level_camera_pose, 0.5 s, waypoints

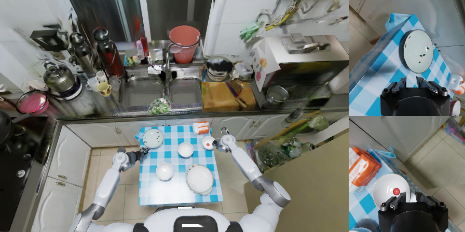R 311 1312 472, -4 97 25, 77 19 -61, 24. L -176 1274 428, 42 77 48, 54 -64 55, 26. Camera 1363, 1 87 49, 100 -1 0
R578828368496597525577519439024 L456819357542577548554436555026

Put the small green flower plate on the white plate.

R578828368496597525577519438025 L446826368540578549549437561027
